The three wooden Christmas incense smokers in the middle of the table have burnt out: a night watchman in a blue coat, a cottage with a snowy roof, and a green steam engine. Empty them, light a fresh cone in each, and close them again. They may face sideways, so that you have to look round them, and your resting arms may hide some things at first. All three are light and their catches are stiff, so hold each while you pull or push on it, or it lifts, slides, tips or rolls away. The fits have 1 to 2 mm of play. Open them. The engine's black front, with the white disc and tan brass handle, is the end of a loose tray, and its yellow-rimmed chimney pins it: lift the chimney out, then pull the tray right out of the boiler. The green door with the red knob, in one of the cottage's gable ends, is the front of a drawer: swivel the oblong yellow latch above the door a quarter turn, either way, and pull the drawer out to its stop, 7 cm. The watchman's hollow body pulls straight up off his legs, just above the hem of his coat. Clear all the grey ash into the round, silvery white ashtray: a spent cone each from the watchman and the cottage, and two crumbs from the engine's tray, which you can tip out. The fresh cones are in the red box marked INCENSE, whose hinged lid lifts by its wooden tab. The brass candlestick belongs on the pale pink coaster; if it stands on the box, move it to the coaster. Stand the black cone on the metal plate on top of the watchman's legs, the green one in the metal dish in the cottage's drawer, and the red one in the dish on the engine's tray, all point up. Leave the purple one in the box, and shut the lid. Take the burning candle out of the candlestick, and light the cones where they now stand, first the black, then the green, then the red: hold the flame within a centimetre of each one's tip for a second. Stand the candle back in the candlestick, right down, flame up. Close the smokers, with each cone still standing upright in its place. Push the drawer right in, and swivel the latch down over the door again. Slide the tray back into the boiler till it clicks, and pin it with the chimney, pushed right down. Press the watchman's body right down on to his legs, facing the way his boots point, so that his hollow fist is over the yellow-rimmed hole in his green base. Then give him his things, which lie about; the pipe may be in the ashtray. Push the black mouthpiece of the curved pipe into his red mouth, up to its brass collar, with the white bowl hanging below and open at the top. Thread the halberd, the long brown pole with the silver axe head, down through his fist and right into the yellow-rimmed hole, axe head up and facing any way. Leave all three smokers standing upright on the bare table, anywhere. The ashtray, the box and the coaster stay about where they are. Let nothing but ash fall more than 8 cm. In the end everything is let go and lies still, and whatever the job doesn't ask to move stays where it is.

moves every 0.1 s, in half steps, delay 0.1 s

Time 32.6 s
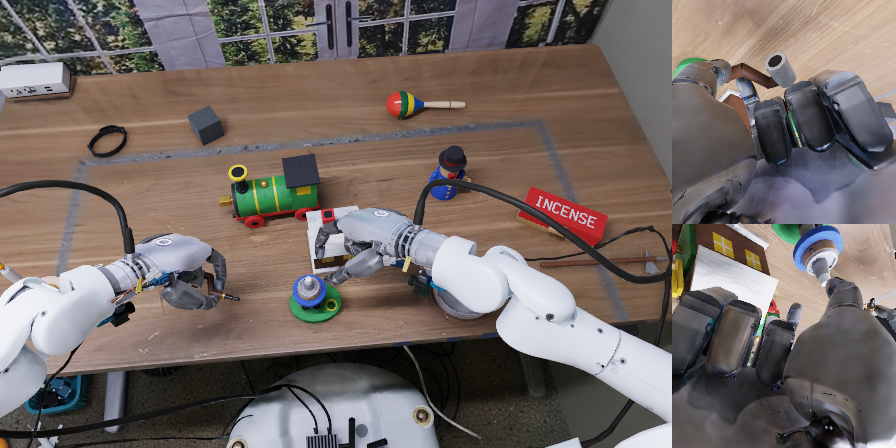C560 R495687340448583479526493404034e613643264 L449693331521597486501514599008e381625226

R494498501 L383576471496476499495
R499498504 L391574472496478499495
R499498504 L403568476498480500495
R499498504 L438560481498486500495
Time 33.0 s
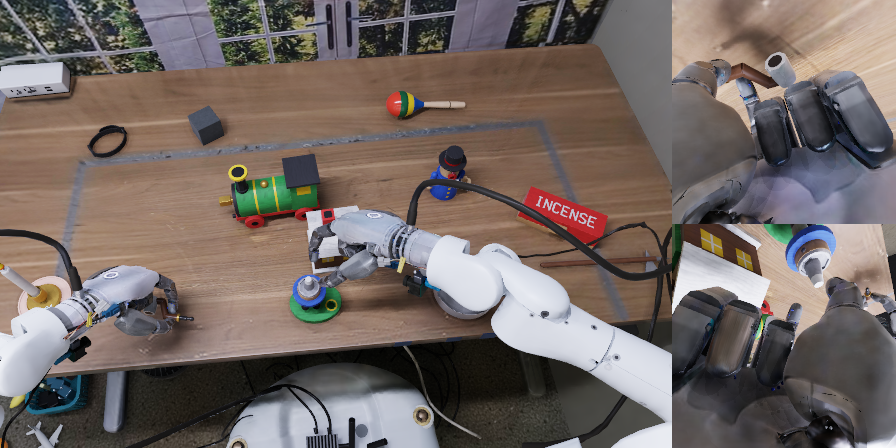C560 R493687339449583478529493404034e612644265 L428707327524596489487515598008e383627216

L470552487498494500495
L493538493
L496530497
L500516500
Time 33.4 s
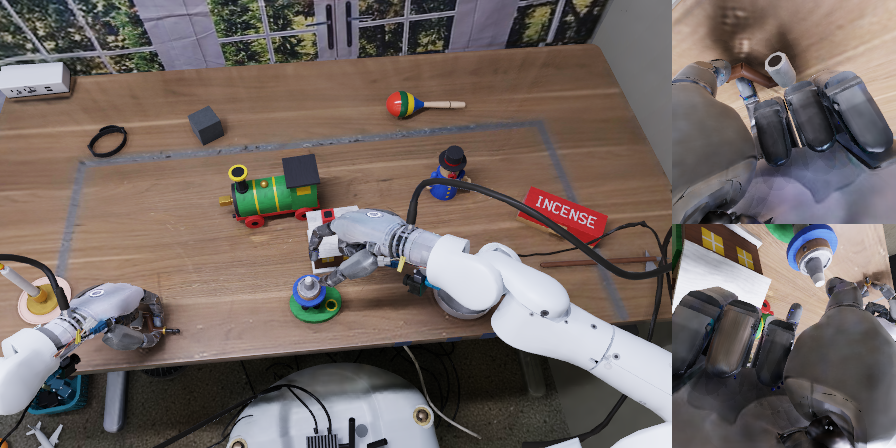C560 R493687340449583478529493404034e612644265 L422716325524596489483515597008e385628214

L500508498
hold
hold
R492512499 L500502498500500500517
R484526498500498500500 L500502498500500500517
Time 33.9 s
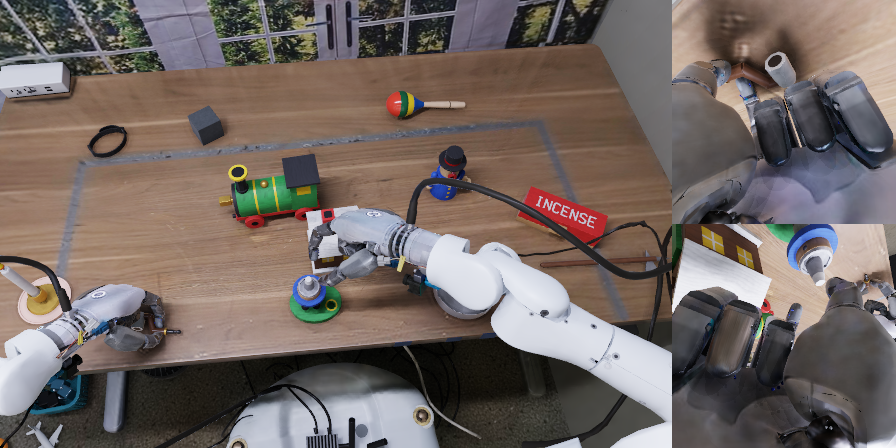C560 R493688340449583479529493404034e612644266 L422717325524596489483515597009e385629215

R481536493498496500500 L500502498498500500511
R481538493
R483532493 L496490499
R483526489 L492478501
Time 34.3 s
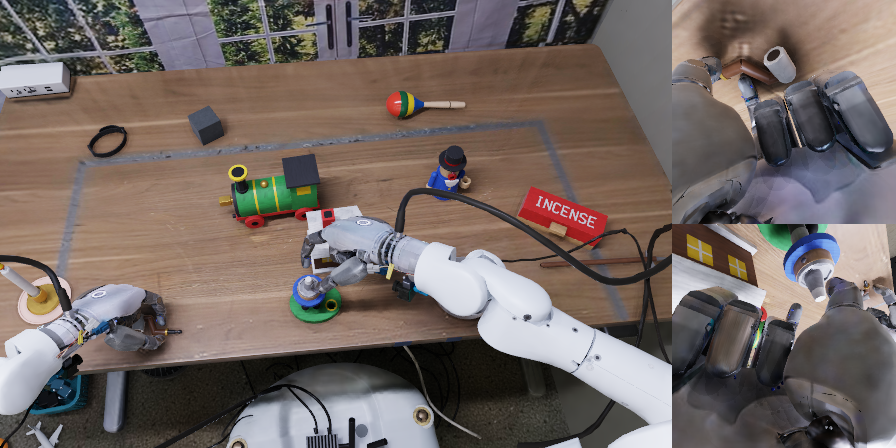C560 R489694339449583478530493405034e609647266 L422716325525596489483516597020e385629215

R491514495 L489464504
R496504497 L490460502
L492466503
L494474501
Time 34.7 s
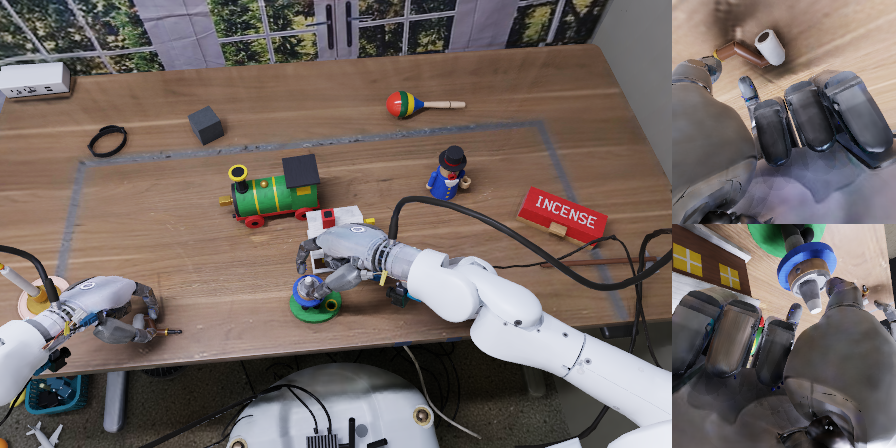C560 R487696338449583477530493405034e608649266 L420710326525596489482516597020e384626214

L498488498
L501498496
L501502496
hold
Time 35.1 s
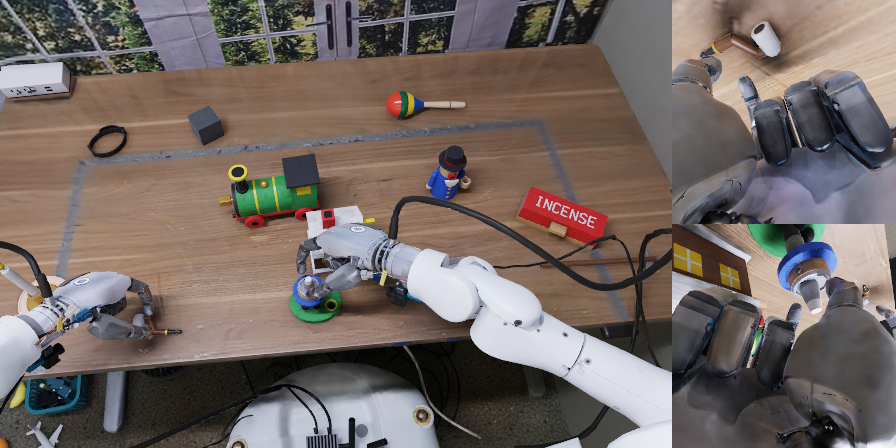C560 R487696338449583477530493405034e608649266 L419707326525596489482516597020e383625213

hold
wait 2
R500500500500500500465
R500500500500500500465
R500500500500500500491
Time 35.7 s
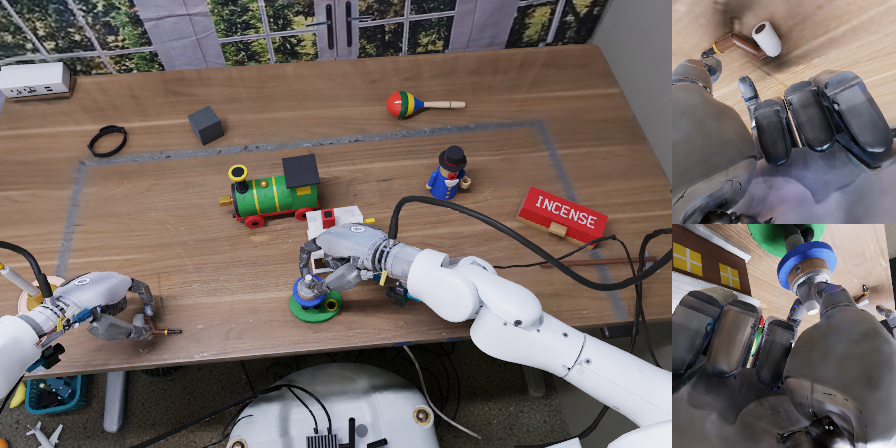C560 R487696338449583477530493405009e608649266 L419707326525596488483516597020e383625214

R502502500500500500495
R502502500500500500495
R502502500500500500495
hold
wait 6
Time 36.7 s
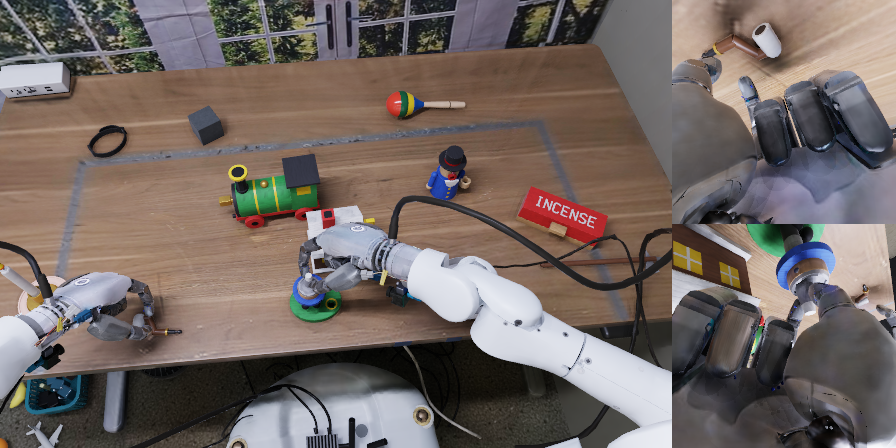C560 R487696338449583478530493405007e608648266 L419707326524596488483516597020e383625213

hold
R500482498
R500464500
R520458503
R546464505
R584492508
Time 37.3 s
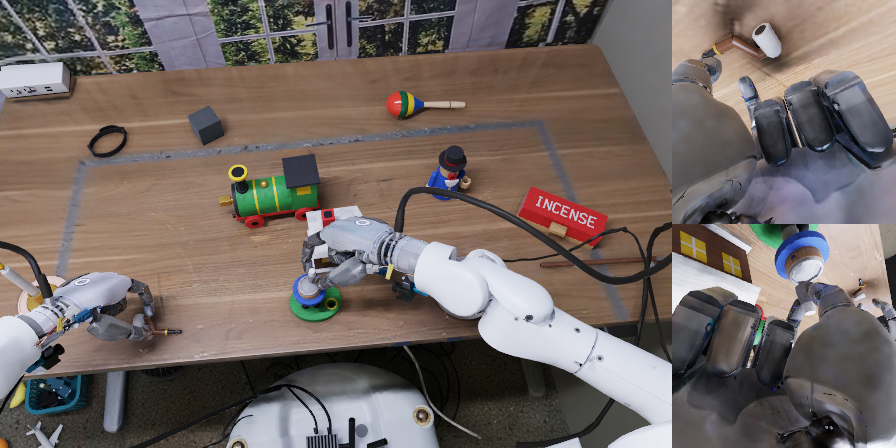C560 R491691338449583477531492405007e611645266 L419707326524596488483516597020e383625213

R606514510
R624530512
R624532512
R624532512500504500495
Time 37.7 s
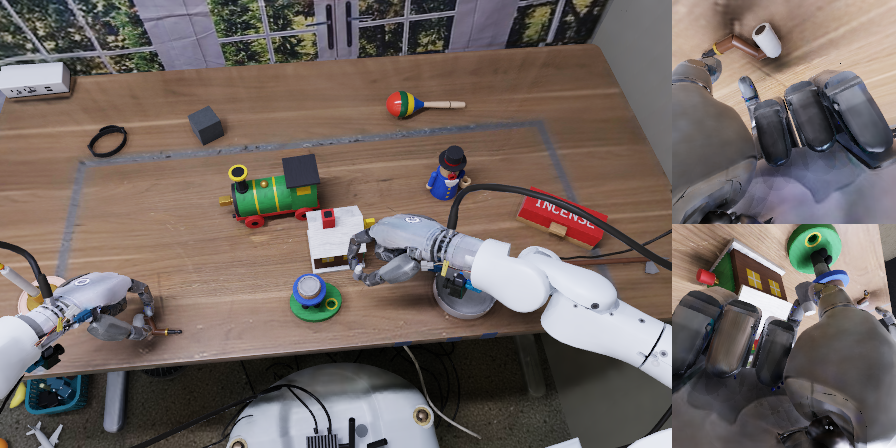C560 R514693340448583477531493405007e622630261 L419707326524596488483516597021e383625213

R624532510
R626534510
R626534510e504498470
R626532512e498514471
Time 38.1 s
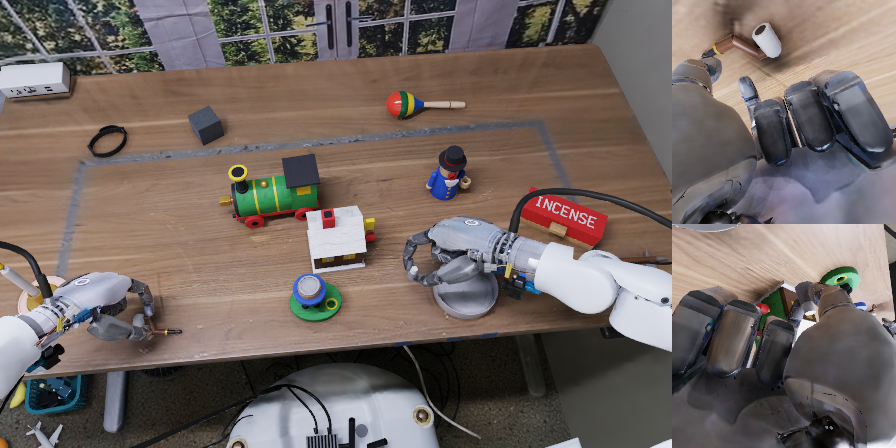C560 R535698342448582478531494405007e626622257 L419707326524596488483516597021e383625213

R625532514
R615532515500504500495
R601536513
R559546509
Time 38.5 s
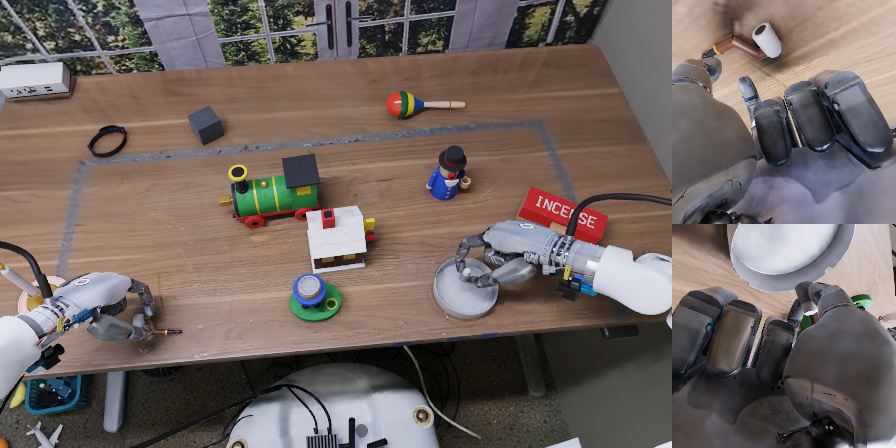C560 R561705343447582478530493405007e625626256 L419707326524596488483516597021e383625213

R525554506e478544509
R502546500
R499536504
R499516506
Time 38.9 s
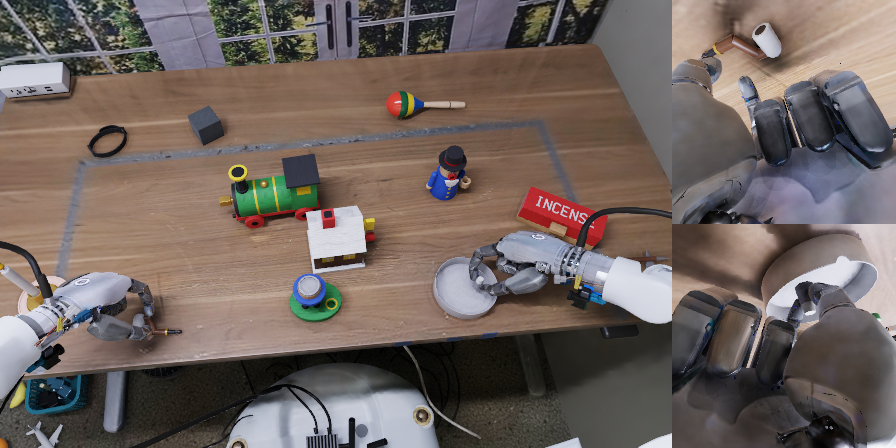C560 R564714344447582478529493405007e622631257 L419707326524596488483516597021e383625213

R497504504
R496498501
R496500499
hold
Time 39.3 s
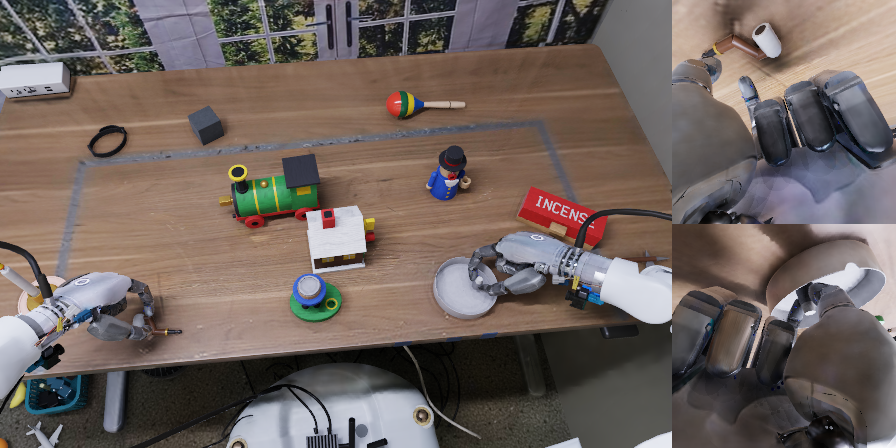C560 R565715344447582478529493405007e621633258 L419707326524596488483516597021e383625214

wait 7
R500500500500500500530 L519492509502498498526
R500500500500500500530 L538486520503498496526
R500500500500500500518 L573470537505498493512
L595460552508498489500
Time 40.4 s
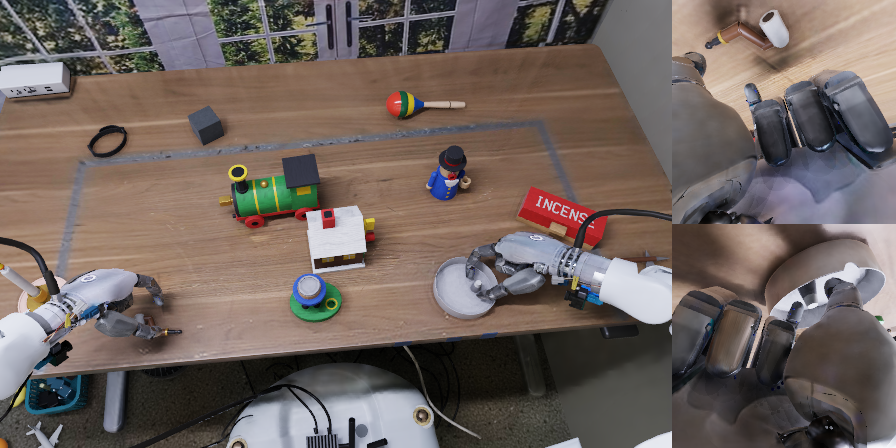C560 R564715344447582478529493405031e622633258 L423706328526596489481516597045e384627215

R500482500 L612450561510500487500
R500464500 L616450564510498487500
R487448508504502501500 L620446564510498487500
R474440514 L620446564510498487500
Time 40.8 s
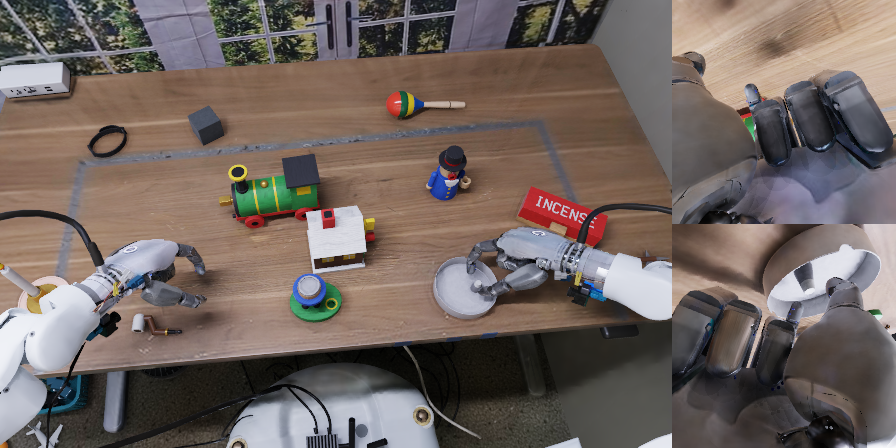C560 R563709345447582480528494404032e623630257 L446697341534594496479512597045e386635224

R441446530510502503500 L620444566510498487500
R418458549514502504500 L622444564510500485500
R403464552515502506500 L624442565510500485500
R400460560517502507500 L622444564508498485500
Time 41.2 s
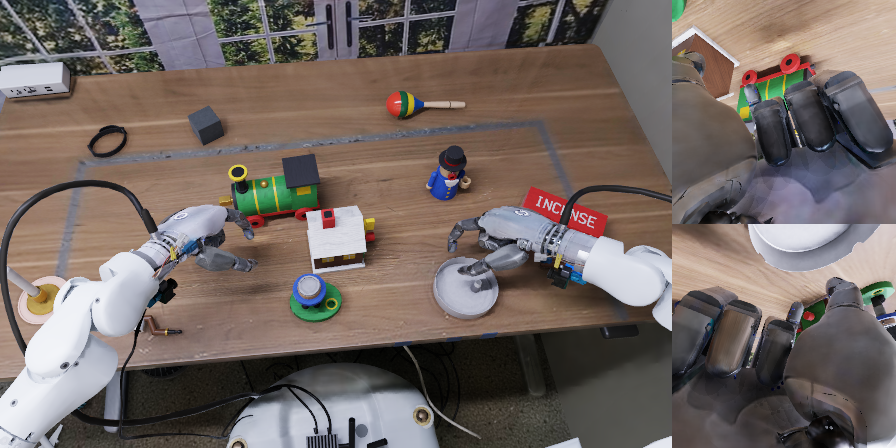C560 R552701352445582486526501403032e623630257 L465689352541591501478509597045e393645235

R400462558515504506500 L611446557508498487500
R400462558516504504500 L600452549508500489500
R412466550514502504500 L571466537505500493500
R425468544511500506500 L549476525503500494500
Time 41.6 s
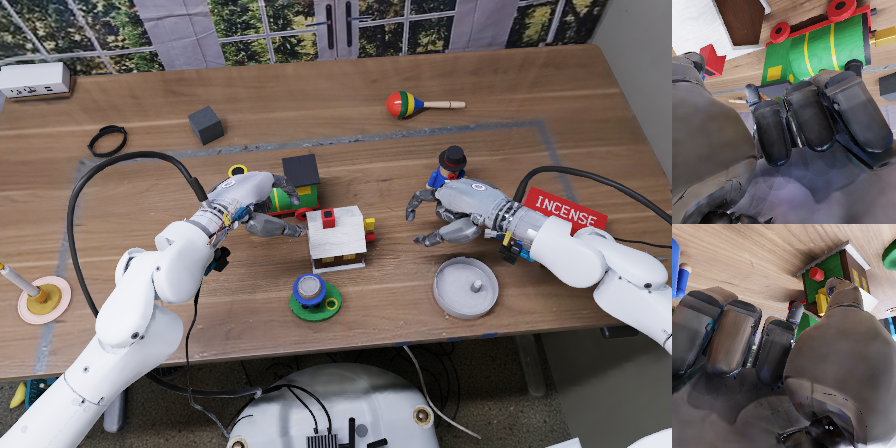C560 R533695364443582497523512403032e618638261 L484680362547588506477506597045e403654247

R449478531508502503500 L522488513
R465486521506502503500 L509494505
R482494510
R495498503
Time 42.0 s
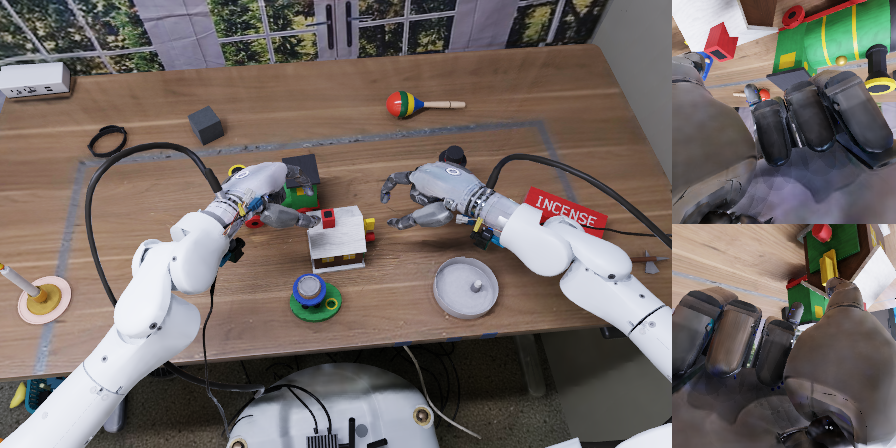C560 R523691370440580501522518404032e614643264 L489678364549587507477506597045e406655251

hold
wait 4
R490508501 L510516501
R480514499 L518534503
R468518495 L524544502500500500500
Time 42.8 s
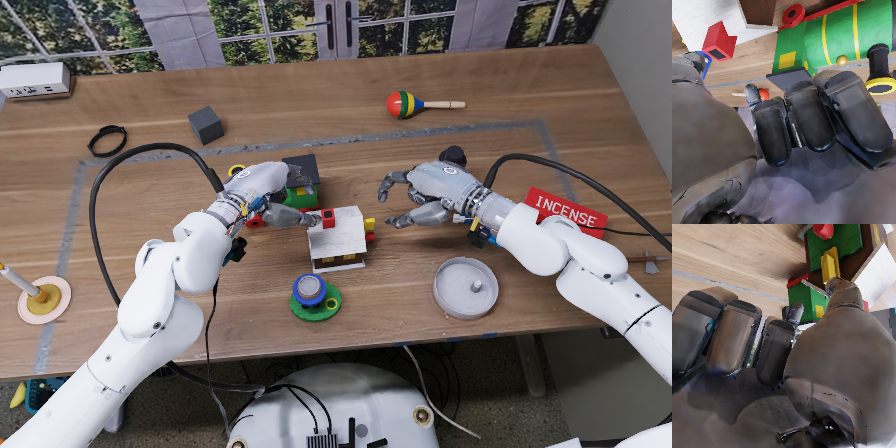C560 R521692370441580502521518404032e612644265 L490681365549587507476505597045e407656252

R466520495 L526546502
R470518496 L524540500
R476514496 L522536499
R488506498 L512518500
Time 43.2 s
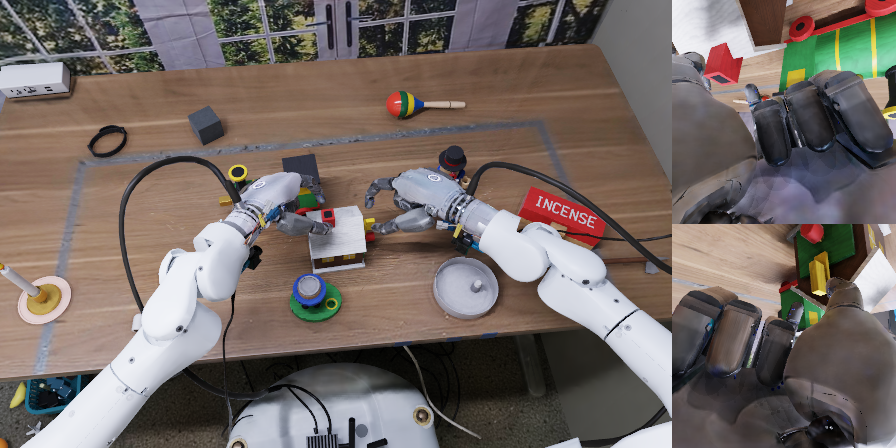C560 R516695369441580502521518404032e610647265 L494688366549587508476505597045e410658252

R494502499 L505508497
L500500500
hold
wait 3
L502498500502498500460
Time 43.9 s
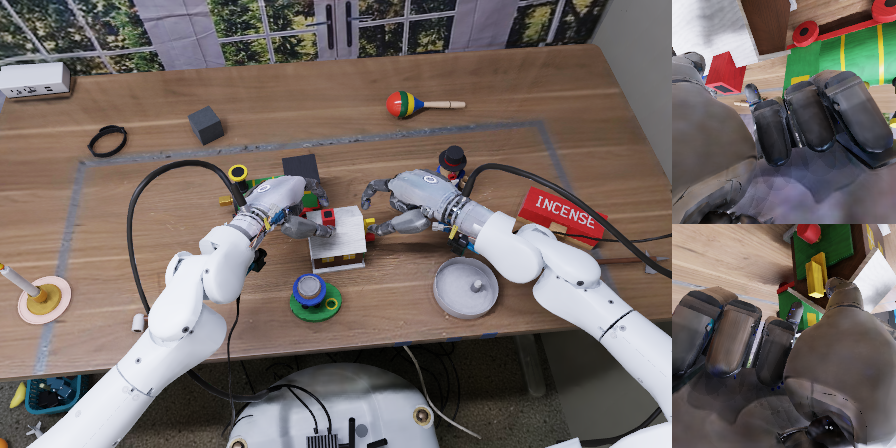C560 R515696369440580502521518404033e609647265 L495689366549587507476505597045e411659252

L502502500502498500460
L505504497500500500483
L505504497500502500483
L505502497500502500483
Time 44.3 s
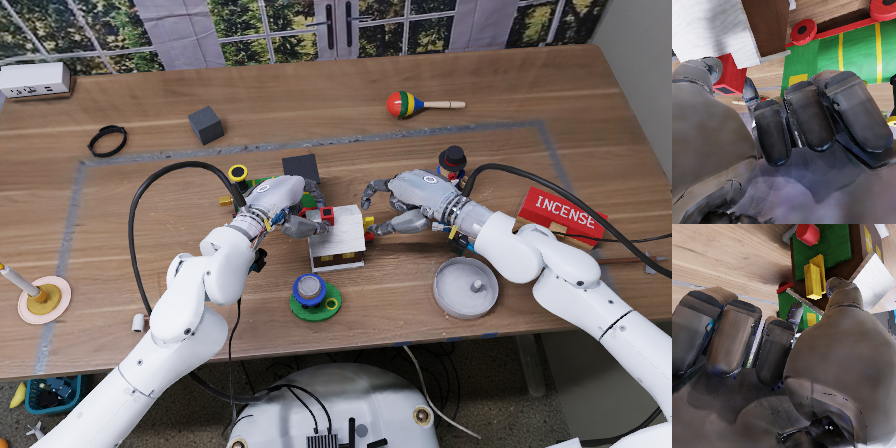C560 R515696369440580502521518404033e609647266 L495689366548587509475504597020e412659251

L503504496
L503508496
L503510496
L503512496
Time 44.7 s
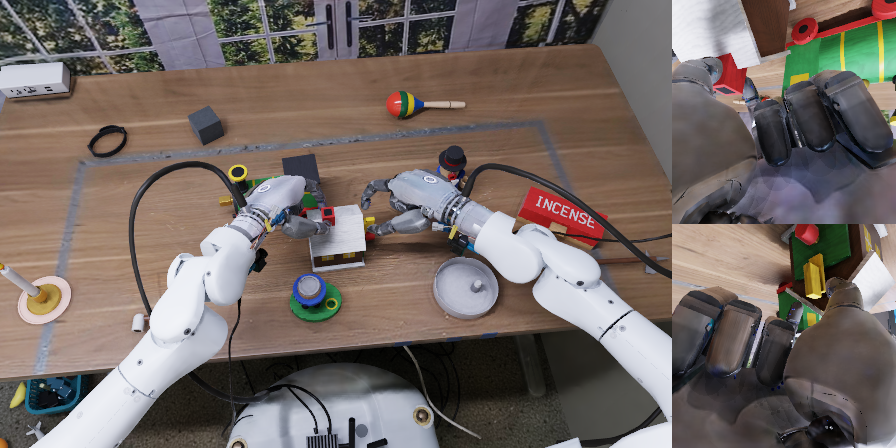C560 R515696369440580502521518404033e609647266 L495690366548587509476503597020e412659251

L503512496
L501514496
L501514494
L501514494
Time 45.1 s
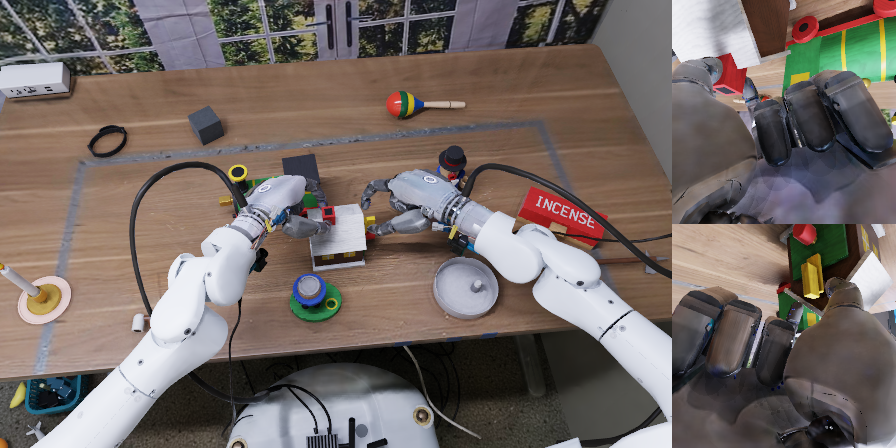C560 R515696369440580502521518404033e609647265 L495690367549587510476503597020e412659251

L501512494
L501514494
L501514494
R504500503502502500500 L501514494
R507500505504504501500 L499514494
R506500501 L499514494
L501512494
